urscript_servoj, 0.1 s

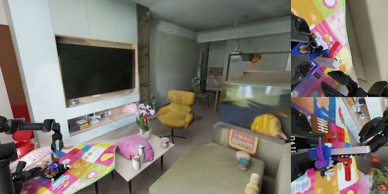R joints 9 -32 67 -121 -21 0 -64, 285 -6 126, 92 12 -36, 8 -99 -11, 29. L joints -79 26 -92 -62 36 -12 -82, 440 4 214, -46 -55 -69, -76 64 -1, 26. Camera -243 -1218 1021, 89 39 -24, 41 -91 0
servoj([0.1487, -0.5527, 1.1709, -2.1169, -0.3624, -0.0042, -1.1211]) # right
rq_move(165) # right
servoj([-1.3796, 0.4498, -1.6024, -1.0817, 0.6205, -0.2008, -1.4358]) # left
rq_move(176) # left

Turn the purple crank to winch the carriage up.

servoj([0.1517, -0.5329, 1.1828, -2.0761, -0.3334, -0.0412, -1.1166]) # right
rq_move(167) # right
rq_move(179) # left
